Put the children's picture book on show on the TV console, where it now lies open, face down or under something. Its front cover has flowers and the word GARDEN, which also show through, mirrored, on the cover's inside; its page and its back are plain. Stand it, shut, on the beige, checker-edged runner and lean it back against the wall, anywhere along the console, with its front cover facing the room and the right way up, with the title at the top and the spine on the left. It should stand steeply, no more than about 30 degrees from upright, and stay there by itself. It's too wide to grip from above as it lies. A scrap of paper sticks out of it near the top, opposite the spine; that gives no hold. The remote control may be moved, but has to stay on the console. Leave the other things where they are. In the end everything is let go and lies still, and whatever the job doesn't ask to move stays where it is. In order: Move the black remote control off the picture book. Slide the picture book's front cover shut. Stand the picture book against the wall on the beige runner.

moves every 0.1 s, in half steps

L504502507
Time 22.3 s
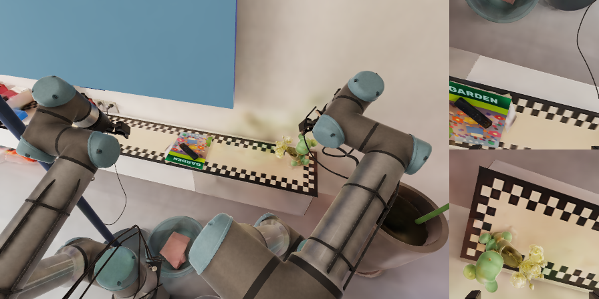C546 R582640401498589546400500496087 L401640396499588547400500498087

L513508526497496497500
L526518555492490494500
L546532591486482491500
L566550627481476485500
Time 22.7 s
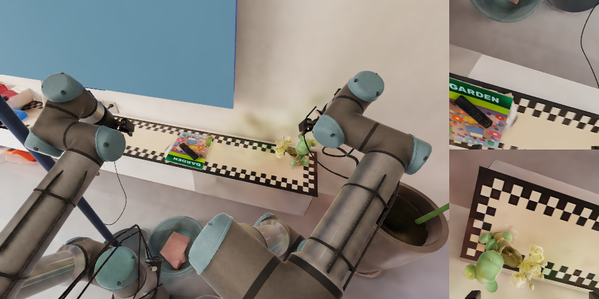C546 R582640401498589546400500496087 L404642402499590544400502494087

L585574659476468484500
L603604686472462482500
L615636705468456481500
L594616662474466486500
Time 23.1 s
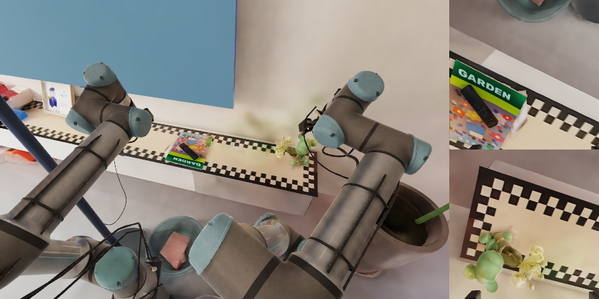C546 R582640401498589546400500496087 L415653423500594534403508479087

L601644666474462486500
L606672669471458489500
L585644632478466491500
L594676639473462492500
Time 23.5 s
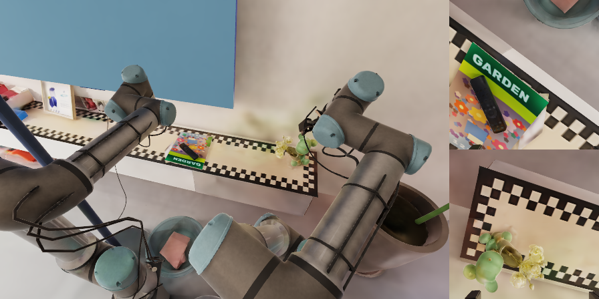C546 R582640401498589546400500496087 L427671442500597523408509463087

L597706636473460492500
L578668607478468494500
L583696606476464495500
L582710596475464496500
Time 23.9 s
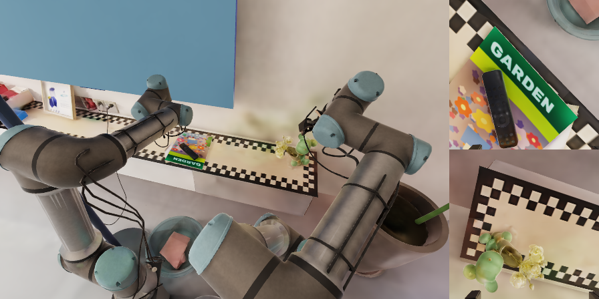C546 R582640401498589546400500496087 L436690455500599514413508450087

L580726589476462498500
L561680566480470499500
L555670553483474499500
L545646540486478500500
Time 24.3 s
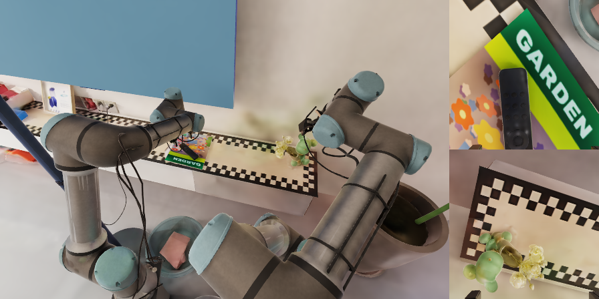C546 R582640401498589546400500496087 L444714465500600505422503438087

L536618530489482500500
L525582521492488500500
L517550512494492500500
L510526507
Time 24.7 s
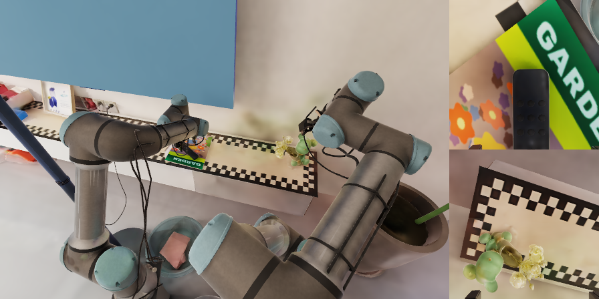C546 R582640401498589546400500496087 L448728468500600500426500433087

L506512503
L504506502
L503504500
hold
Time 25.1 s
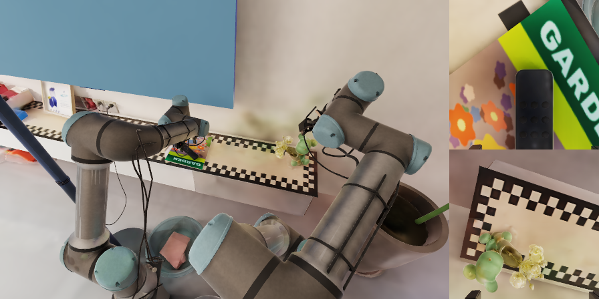C546 R582640401498589546400500496087 L449729468500600500427500432087

hold
hold
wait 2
L499506501501500501474
L499512501501500501474
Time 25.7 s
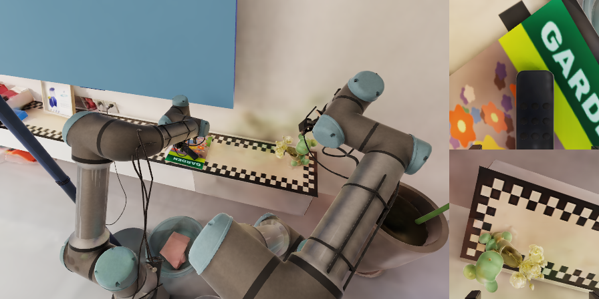C546 R582640401498589546400500496087 L449729468500600500427500432087

L499520501501500501474
L497526500
L497528500500500500490
L497528500
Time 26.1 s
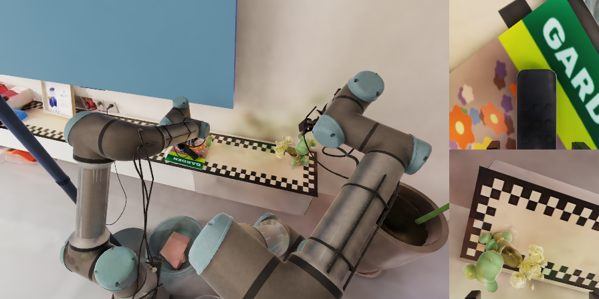C546 R582640401498589546400500496087 L449732469500600500427500432061

L496524498
L497522497
L497520497
L496520498
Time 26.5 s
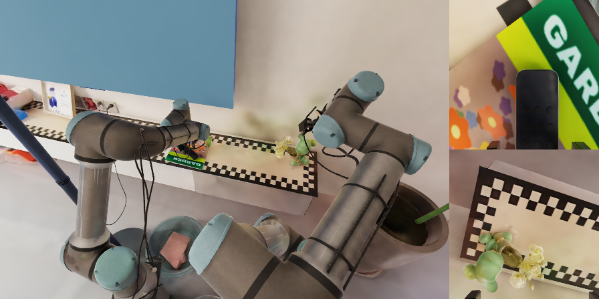C546 R582640401498589546400500496087 L449734469500600500427500432061

L497516500
L497516500
L497514500
L496514498
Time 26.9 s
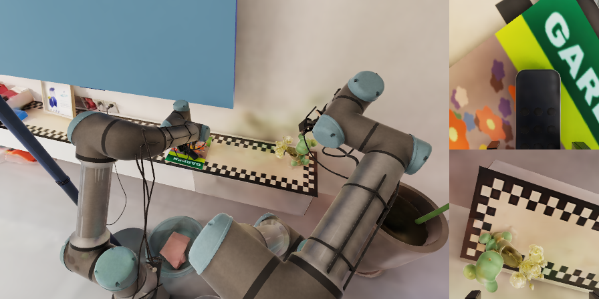C546 R582640401498589546400500496087 L449736469500600500427500432061

L496514498
L496512498
L496510498
L496510498
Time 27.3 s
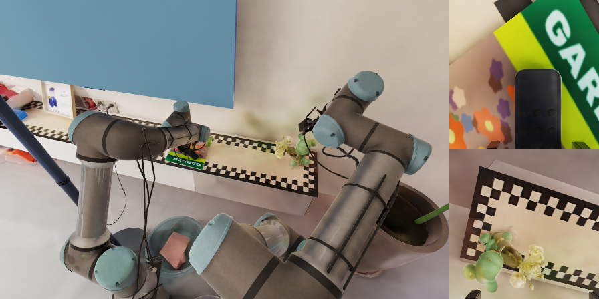C546 R582640401498589546400500496087 L449737469500600500427500432061

L499510499
L499510499
L499508499
L499508499
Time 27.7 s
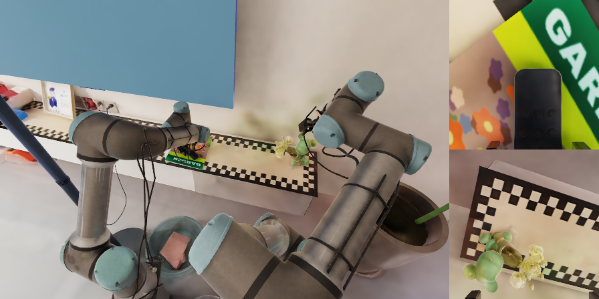C546 R582640401498589546400500496087 L449738469500600500427500432061

L499510499
L500500500
hold
L500498500
L499496499
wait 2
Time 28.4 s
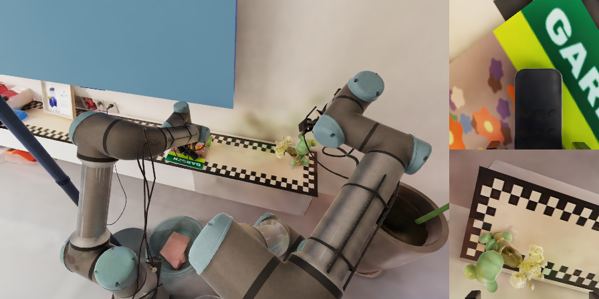C546 R582640401498589546400500496087 L449738469500600500427500432061

L499492499500500500460
L499488499500500500460
L499488499500500500460
L500488500
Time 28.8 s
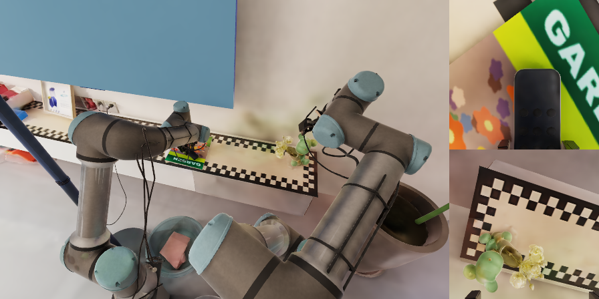C546 R582640401498589546400500496087 L449737469500600500427500432041

L500492500500500500460
L499490499500500500463
L499482499500500500463
L497472500500500500463
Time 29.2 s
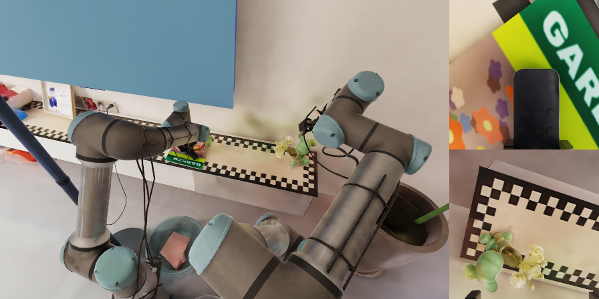C546 R582640401498589546400500496087 L449737468500600500427500432037

L490456504
L481442506
L481448506
L486460505
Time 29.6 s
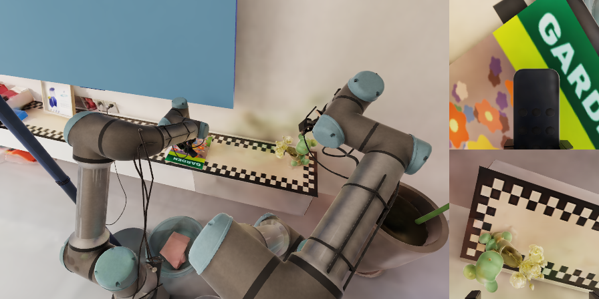C546 R582640401498589546400500496087 L447732469500600500427500432037

L490474504
L494484503
L497488503
L499492501
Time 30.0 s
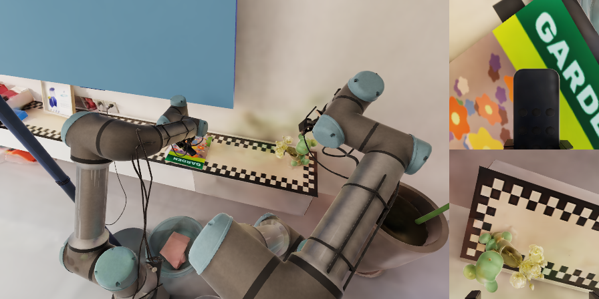C546 R582640401498589546400500496087 L446729469500600500427500432037

L499494501
hold
hold
hold
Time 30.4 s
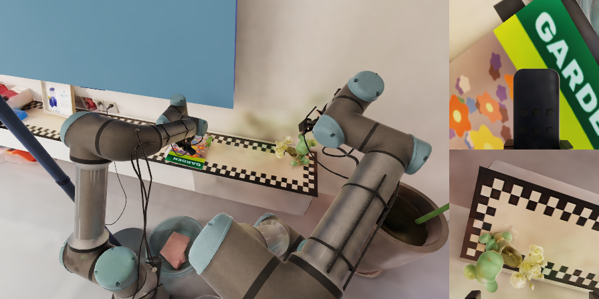C546 R582640401498589546400500496087 L446729469500600500427500432037

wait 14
L540502496500502500490
L636506482500510500490
L766514454500520500490
L749512456500520500490
L698508463500516500490
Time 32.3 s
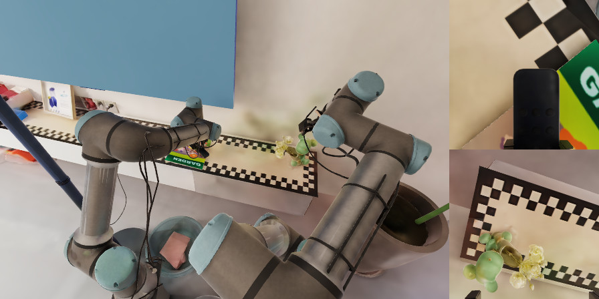C546 R582640401498589546400500496087 L465730466500600500423500436037

L760512427500520500490
L703508439500516500490
L787514391500522500490
L727510409500518500490
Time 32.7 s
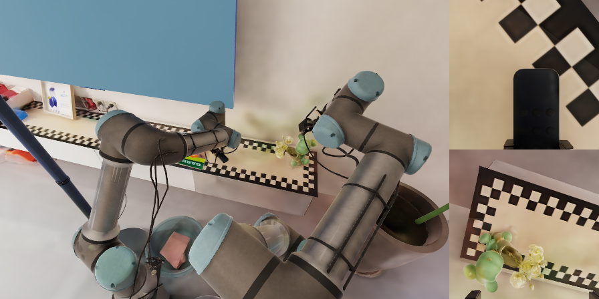C546 R582640401498589546400500496087 L496732457500600500418500443037

L757512377500522500490
L690510405500516500490
L669508408500514500490
L613506436500510500490
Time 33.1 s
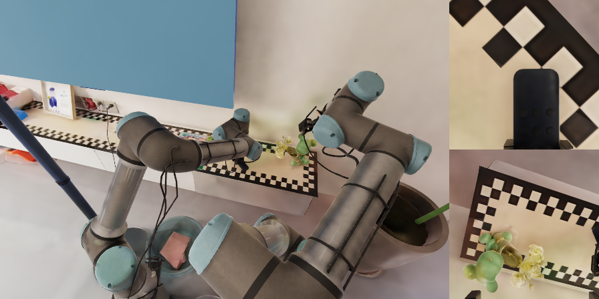C546 R582640401498589546400500496087 L521733445499600500414499449037

L571502459
L539500477
L520500489
L510498496
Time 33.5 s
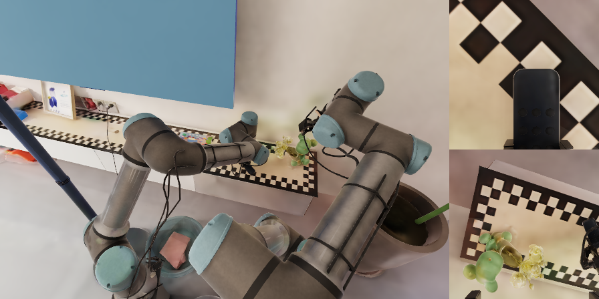C546 R582640401498589546400500496087 L528733441499600500413499451037

L504498499
hold
hold
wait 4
L497504503
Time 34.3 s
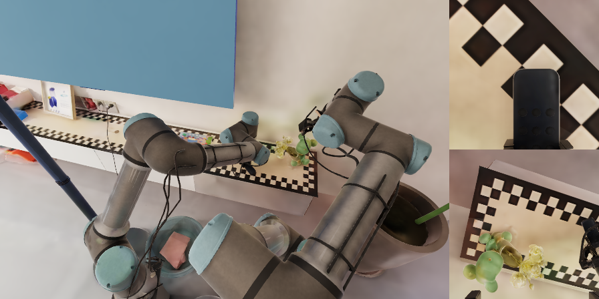C546 R582640401498589546400500496087 L528733441499600500413499451037

L499508501
L499512501
L497514500
L497514500
